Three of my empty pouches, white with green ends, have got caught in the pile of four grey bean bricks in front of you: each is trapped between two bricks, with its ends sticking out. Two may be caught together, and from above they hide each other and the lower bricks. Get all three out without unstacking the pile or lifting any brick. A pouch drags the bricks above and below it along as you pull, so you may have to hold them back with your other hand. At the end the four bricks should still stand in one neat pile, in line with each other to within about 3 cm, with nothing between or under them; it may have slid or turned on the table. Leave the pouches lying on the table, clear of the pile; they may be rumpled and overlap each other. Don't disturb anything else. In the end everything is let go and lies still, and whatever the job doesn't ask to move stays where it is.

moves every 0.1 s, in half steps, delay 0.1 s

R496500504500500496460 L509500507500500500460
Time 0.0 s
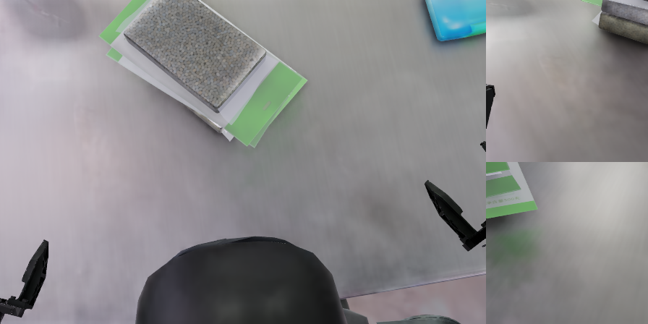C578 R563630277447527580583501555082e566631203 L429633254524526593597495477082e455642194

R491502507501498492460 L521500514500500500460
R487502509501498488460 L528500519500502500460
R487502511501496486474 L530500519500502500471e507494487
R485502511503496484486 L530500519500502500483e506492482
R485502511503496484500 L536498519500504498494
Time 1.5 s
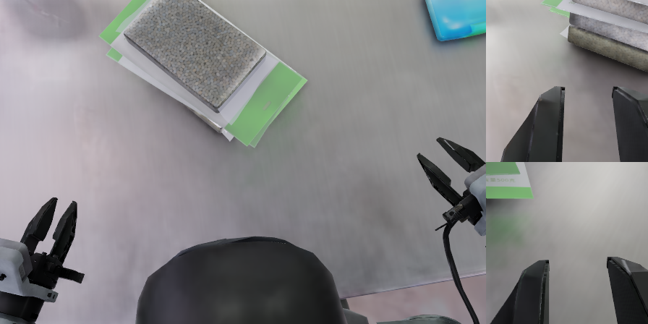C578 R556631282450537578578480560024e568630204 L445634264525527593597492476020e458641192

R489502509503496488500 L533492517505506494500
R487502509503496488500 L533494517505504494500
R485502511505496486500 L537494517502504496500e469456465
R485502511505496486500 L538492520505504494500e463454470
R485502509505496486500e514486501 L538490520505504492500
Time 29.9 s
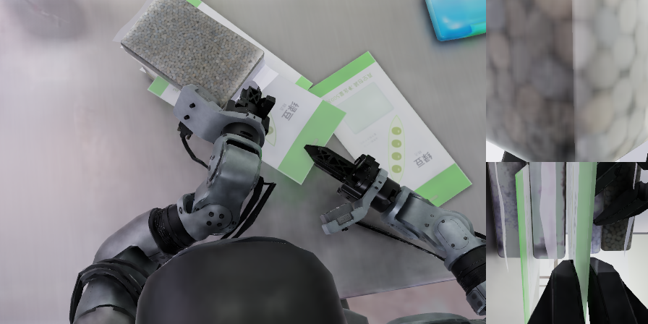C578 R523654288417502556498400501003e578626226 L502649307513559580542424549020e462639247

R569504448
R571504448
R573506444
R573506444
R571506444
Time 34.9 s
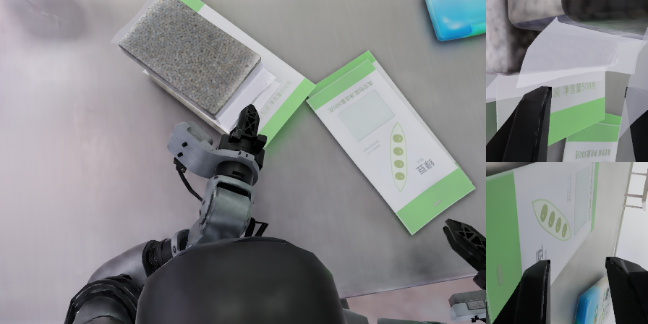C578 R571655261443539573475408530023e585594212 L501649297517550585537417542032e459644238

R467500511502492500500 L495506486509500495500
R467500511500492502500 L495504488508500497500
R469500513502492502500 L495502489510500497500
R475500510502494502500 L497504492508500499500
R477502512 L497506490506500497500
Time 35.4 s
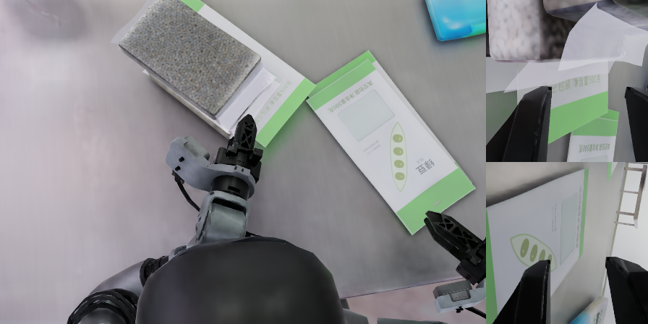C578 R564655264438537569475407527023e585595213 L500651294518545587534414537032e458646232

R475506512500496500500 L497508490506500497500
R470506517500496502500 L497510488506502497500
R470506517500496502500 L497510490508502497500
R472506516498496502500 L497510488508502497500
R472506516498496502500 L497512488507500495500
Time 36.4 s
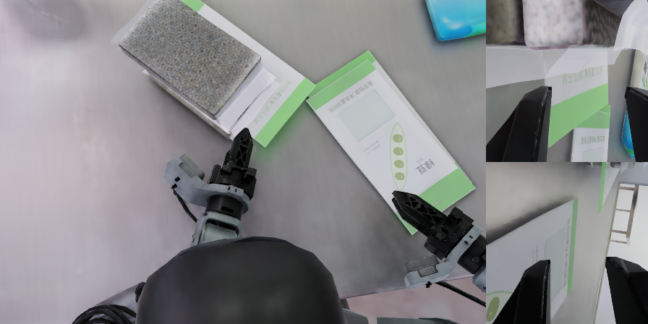C578 R553656271433535565474406524023e585599216 L499654291522535591530409528032e455647224

R470506515 L500520496504500496500
R470506515500496502500 L498518496504500498500
R468504517500496504500 L501518494504502496500
R468506517500494504500 L501518494506502497500
R475504512 L501518494
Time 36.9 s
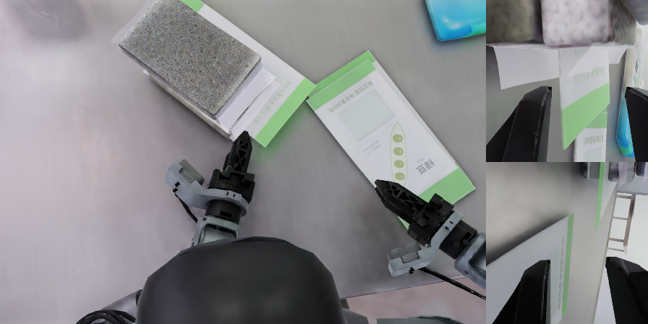C578 R547658275431535563474406523023e586603218 L500656290523529593527406522032e455647222

R475506512 L500516498
R475506514500496502500 L500514502502500500500
R468502519 L502516504502500498500
R468504517500494502500 L502514504
R468506515 L502514504502500498500
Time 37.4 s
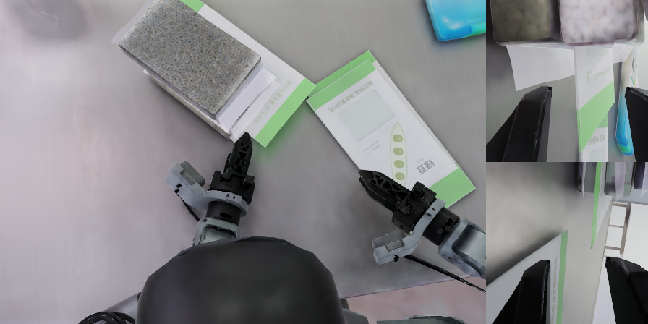C578 R542659279429533561475406522023e585608220 L500659291524526593526405519032e455647221

R468504517500494502500 L499512506504500498500
R468504517 L501512506
R474502516500496502500 L502510504502500498500
R475504514500496502500 L501508506
R472502518 L501506508
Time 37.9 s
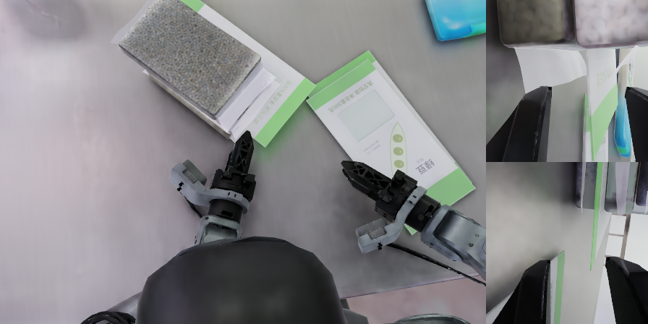C578 R536660283426533559475406522023e584613223 L500661292525523594525405517032e456648221

R468502517500494502500 L503504510
R468504517500494502500 L505504511
R468504519502494502500 L505504512
R468504519502494504500 L503506512
R468504519502494502500 L503506510e510502499
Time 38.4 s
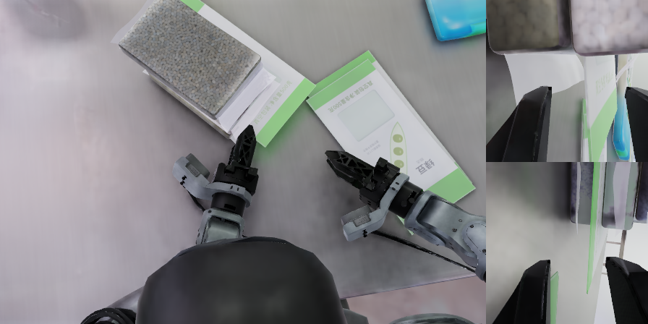C578 R530661287424532557476405521023e583617226 L501661295525523594524404516032e457648223

R475504514 L501506508e510502497
R475502514 L501502508
R470502515502496498500 L501502510
R466500519 L505502511
R466502519 L503502510
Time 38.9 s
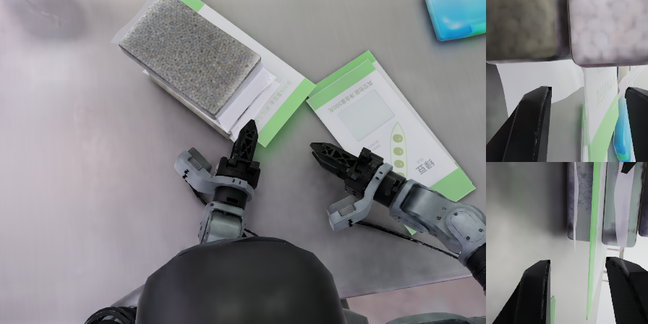C578 R525662290422531555476405521023e580622230 L502661297525523594524404517032e459648224

R468502519502496500500 L503504510
R470502519 L503504510
R472502520 L505504511
R472500518 L503504508
R472498516 L503502508
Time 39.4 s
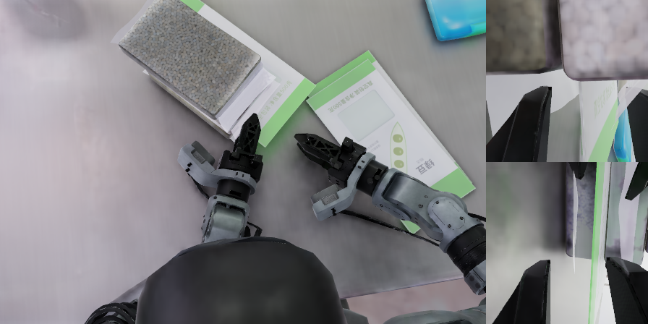C578 R519664294422531554476405521023e577626234 L503662300525523594525404517032e460648226

R475496514 L501502508
R477494514 L503502508
R479492514 L501502506e510502497
R479492512 L503502506e511502495
R481492512 L499500506
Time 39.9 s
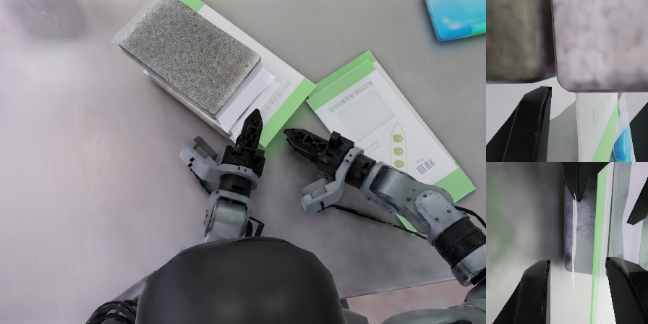C578 R516664296422532553476405521023e575628236 L504662301525523594524404517032e462648227

R481492510 L499502506
R483492511 L502500504
R481492510 L502500504
R481490510 L502500504
R481490510 L502500504
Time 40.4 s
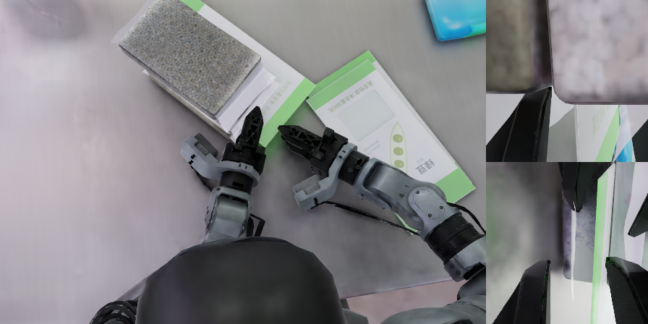C578 R513665297422532553476405522023e574629237 L504662302525523594524405517032e463648227

R483490511 L504500504
R481490512 L504500504
R481490512 L502502504
R481488510 L502502504
R483490511 L502502504
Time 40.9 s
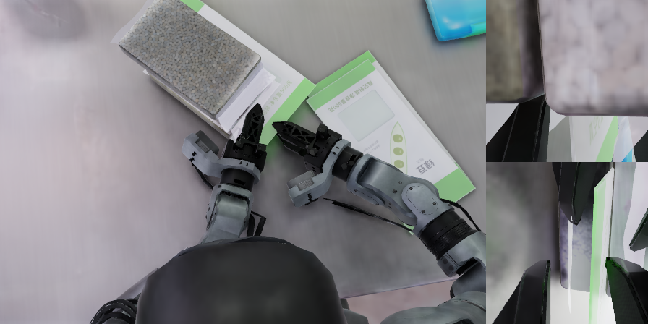C578 R511665299422532553476405522023e572630238 L504662303525523594525405517032e463648228

R483488509 L502500504
R485488509 Le509502493
R487488507 Le509502493
R489488505506496501500
R489486505506496501500
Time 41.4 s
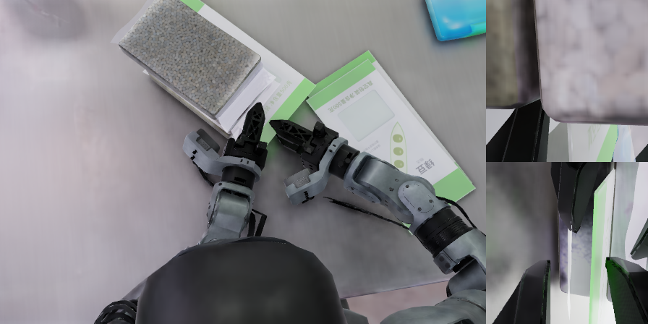C578 R511665299422532553476405522023e572631239 L505662304525523594524404517032e464649227

R489486505506498503500
R489484505506498503500
R492488503
R494490503
R498494502
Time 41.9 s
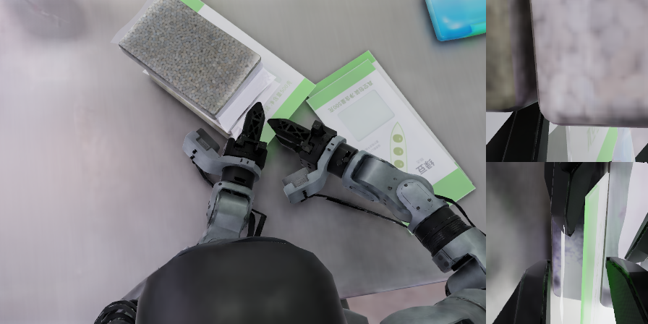C578 R510664300421531553476405520023e571631240 L505662304525523594525405517032e464649227

R498496502
hold
hold
hold
hold
R500496500502500502477
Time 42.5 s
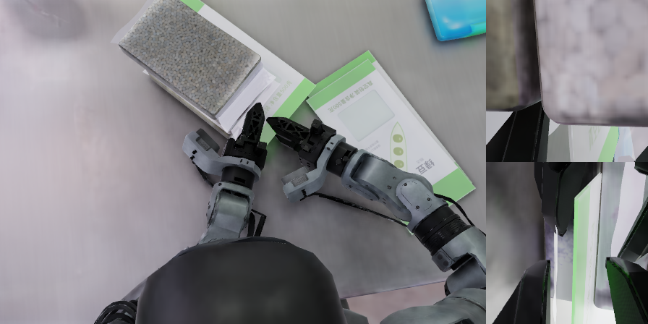C578 R509664300421530553476405520023e571631240 L505662304525523594525405517032e464649227

R500490500504500504477
R500486500505500507489
R502494498502500504500
R526502478
R546502462
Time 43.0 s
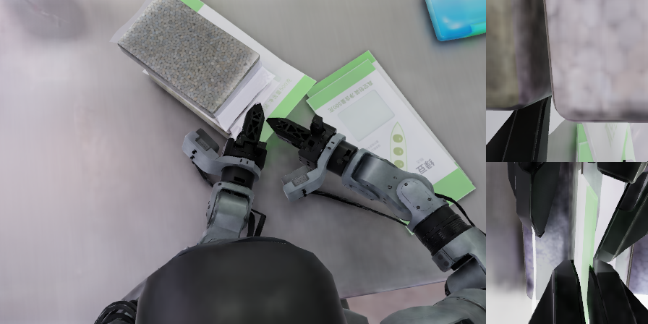C578 R509661300420525554480403516002e572630239 L505662304525523594524405517032e464649227

R550502462
R543502466 L486498505502494500500
R539502469 L477496510504490500500
R539502471 L477496510504490500500
R536502477 L477498510502490500500
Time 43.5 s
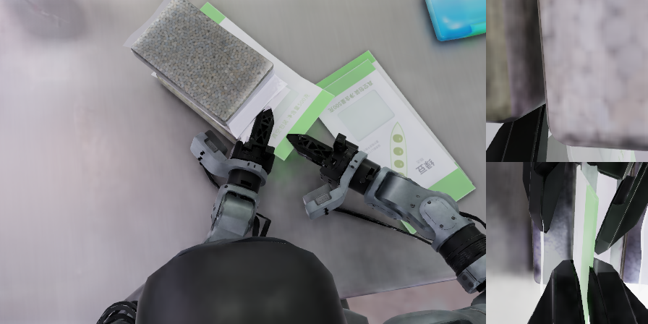C578 R517660293419524554481403515003e577627233 L509662302530523593524404516032e465649227

R530502481 L475498510502490502500
R526502484 L473500510502490502500
R523504486 L473500510502490502500
R523506486 L473500510502490502500
R523506486 L473502510500490502500
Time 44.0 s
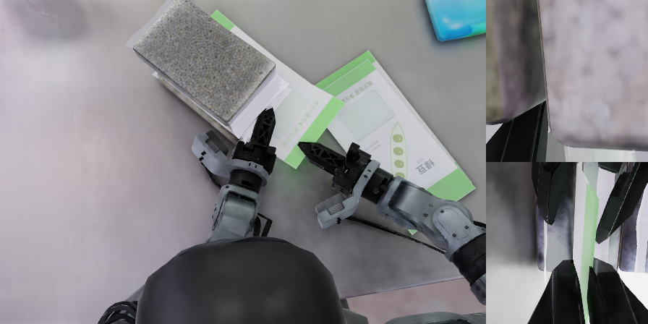C578 R520660290419523554482403515003e579624231 L509662302530522593524404515032e465649227

R525506486 L473502510500490502500
R523508488 L473502510500490502500
R519508490 L473502510500490502500
R515508493 L473502510500490502500
R515508493 L473502510500490502500
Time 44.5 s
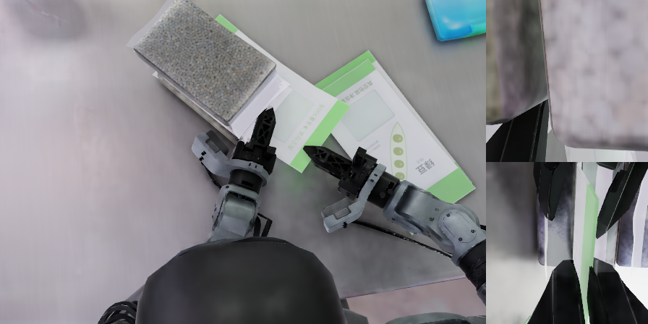C578 R522659289419523554482403514003e580623229 L509662302530522593524404515033e465649227

R514510495 L473502510500490502500
R514510495 L473502510500490502500
R514510495 L473502510500490502500
R514510495 L473502510500490502500
R514510495 L473502510500490502500
R514510495 L473502510500490502500
R514510495 L473502510500490502500
R514510495 L473502510500490502500
R514510495 L473502510500490502500
R512510495 L473502510500490502500
R536510475 L473502510500490502500
R560510455 L473502510500490502500
R571510448 L473502510500490502500
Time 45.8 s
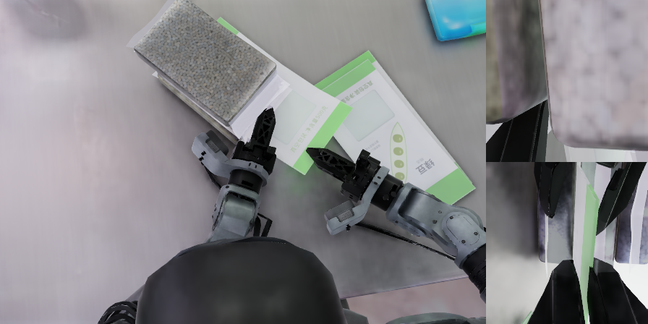C578 R525659287419522554483403514003e580621228 L509662302530522593524404515033e465649227

R571510446497502494498 L473500510502490502500
R574514442497500494498 L475500510502490502500
R574516442495500493498 L473500510502490502500
R574516438494500495498 L473500510500490502500
R577520431491500493498 L469502511500488502500
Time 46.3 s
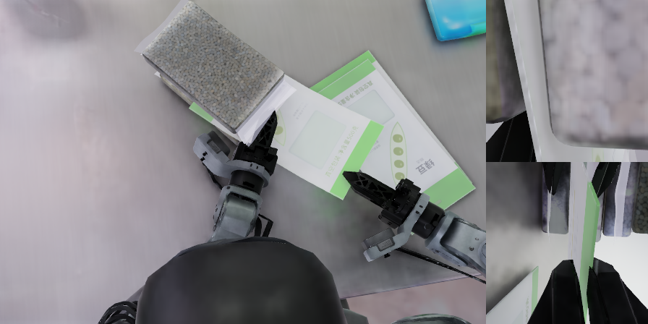C578 R537657278419519556484402510003e584613222 L510662302531522593524404515033e466649227

R575522430489500493498 L467502513500488502500
R575522430489498493498 L467500513502488502500
R577522429489500493498 L469500513502488502500
R577522427489500493498 L469500513502488502500
R581522431485508487498 L471500511500490502500
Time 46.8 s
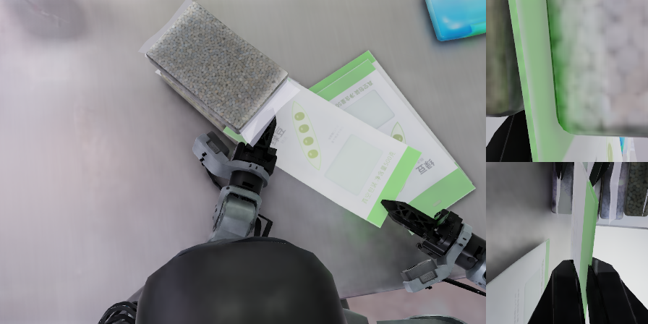C578 R551657268419518556484402509003e585607219 L509662302530522593524404515033e465649226

R582522439482514482498 L473500512500490502500
R571520452484516482498 L475500510500492502500
R563518474486520483499 L479498510502492502500
R553510493489520485499 L489498505
R550510499487520485499
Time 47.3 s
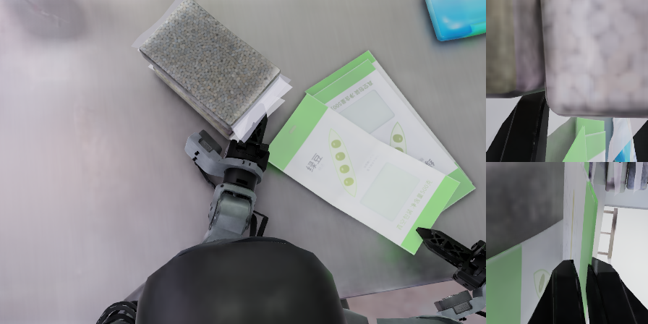C578 R564660259426529561477404518002e585604216 L506662304525522594524404516033e465649227

R538510499489514489499
R532510501491512491499
R530510501489512491499
R528510503491512489499
R526508502491512491499
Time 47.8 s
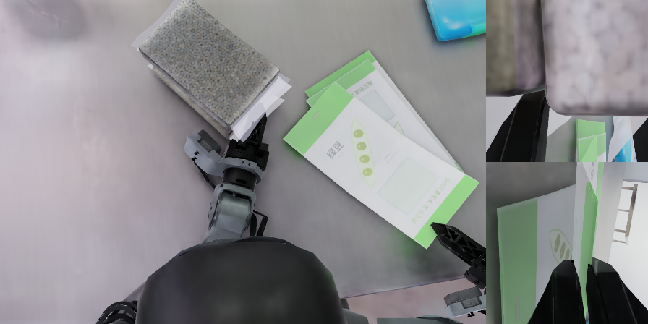C578 R569661261434536566474407524002e585602216 L505662304525522594524404516033e465649227

R524508500491512491499
R524508500491512491499
R524508500491510491499
R522508498493508493499
R519508494492506495499
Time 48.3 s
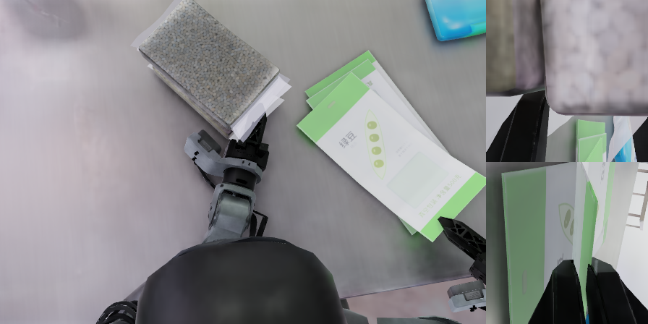C578 R572661263439540569472408529002e586601217 L505662304525522594524404516033e465649227

R515508491494504497499
R513508491494504495499
R513508489494502495499
R511508487494502497499
R509506493
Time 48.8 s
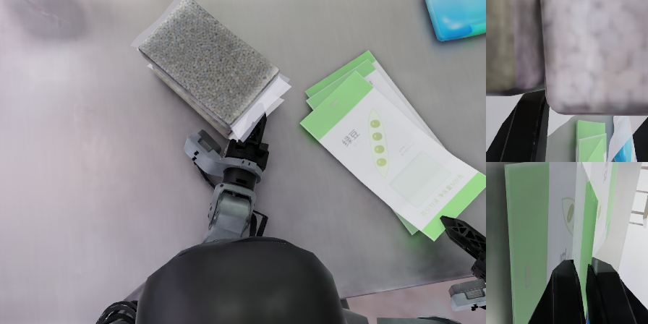C578 R573662263440541569471409530002e586601217 L505662304525522594524404516033e465649227

R505504494
R502502496
hold
hold
R507498489498500498529 L503500490
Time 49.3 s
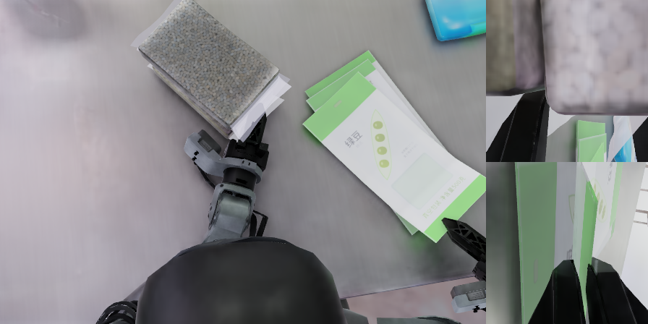C578 R574662262441542569471409531002e586601217 L505662304525522594524404516033e465649227

R514494479498500498529 L506498478
R518492476500500498520 L509498469
R520490478 L517498465
R520492476 L526498462498508498500
R518494474 L532498463498510498500
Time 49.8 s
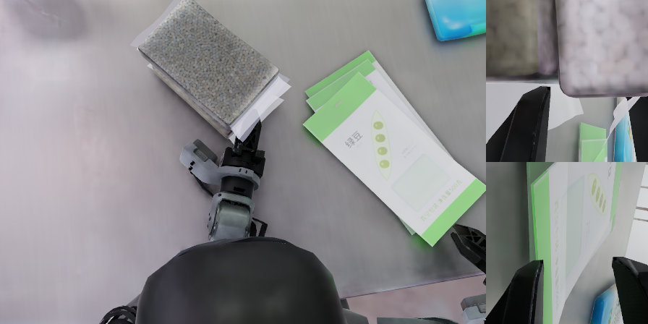C578 R577661258442542569471409531029e585599216 L503662301520522596524404517033e465649224

R512498481 L533500471498510498500
R505488486 L529490472498510498500
R503478492 L527482472498510498500
R500468496 L527474468498510498500
R499464506 L525474468498510498500
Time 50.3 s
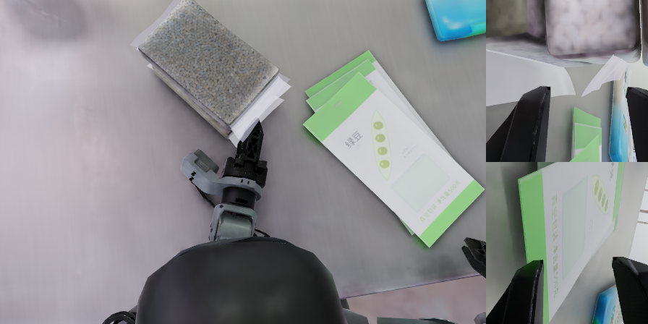C578 R579658254441545567470411533029e585596216 L504659297520522596524404516033e464649221

R497464506 L525474466498510500500
R497464506 L525474466498510500500
R497464508 L525474466498510500500
R499468508 L525478470498510498500
R499480508e497492492 L524488478498510498500e508502483
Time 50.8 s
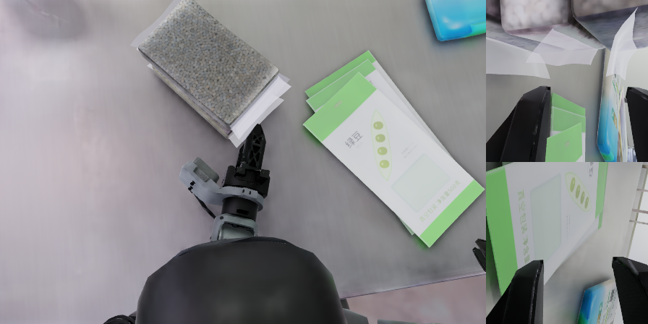C578 R579651253441545567470411533029e585589218 L504653292520521596524404516033e463649219

R499490508e499500486 L524498484498508500500e509502485
R500496504 L523502486498510500500
L521500490498508500500
R500502496 L521504490496508500500
R500502496 L521504490496508500500
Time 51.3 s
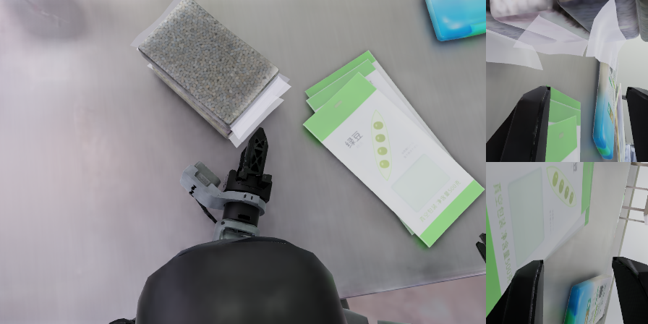C578 R579649255441542569471409531029e585588217 L505652291521521595524404516033e464649218

R500502496 L517502491498508500500
L511500493
L507500495
L504502496
hold
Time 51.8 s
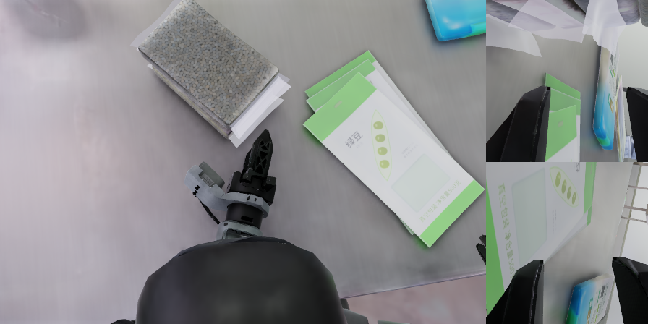C578 R579649254441543569471410531029e585588217 L507652290524522595525404516033e464649217

hold
hold
hold
hold
hold
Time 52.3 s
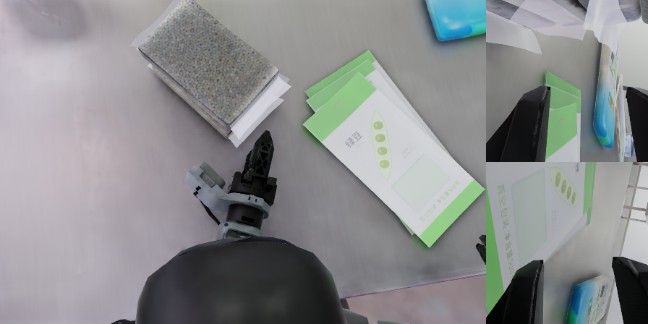C578 R579649254441543569471410531029e585588217 L507652290524522594525404516033e464649217

hold
hold
hold
hold
hold
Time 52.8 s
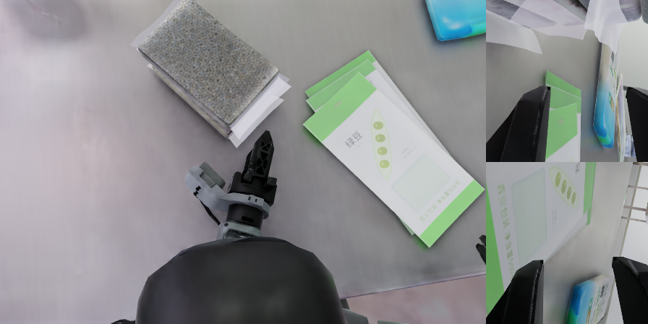C578 R579649254441543569471410531029e585588216 L507652290524522594524404516033e464649217

hold
hold
hold
hold
hold
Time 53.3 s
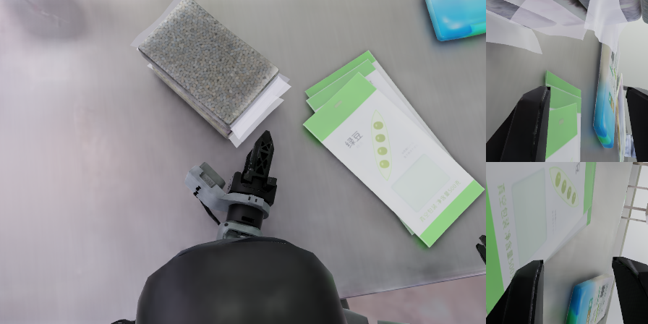C578 R579649254441543569471410531029e585588216 L507652290524522594524404516033e464649217

done
